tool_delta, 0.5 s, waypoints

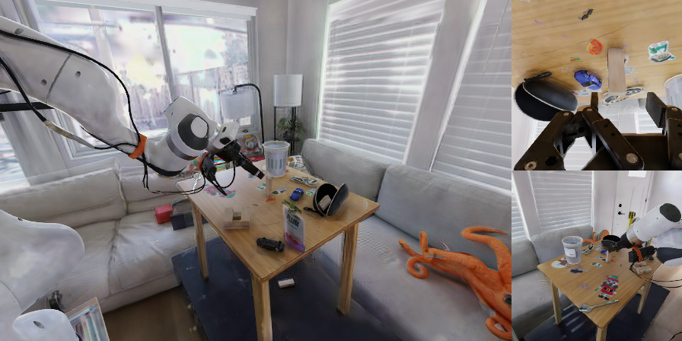R 0 299 697, 67 70 25, -35 1 94, 59. Camera 402, -1 39 92, 100 2 0

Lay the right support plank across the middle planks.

R508501554500501500499
